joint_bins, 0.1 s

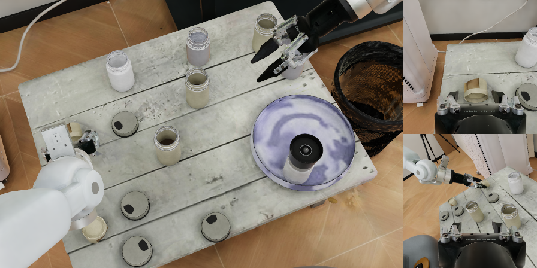R joints 16 41 -64 65 66 -26 -69, 561 -144 513, 0 83 -56, 87 -28 -41, 62. L joints -28 -51 106 -88 -124 -7 -31, 660 224 339, 71 -3 -70, -5 -100 0, 67. Camera 123 156 1265, 42 -18 -89, -39 -92 0

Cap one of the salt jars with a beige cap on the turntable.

128 128 128 128 128 128 128 158 129 127 128 130 128 128 129 169
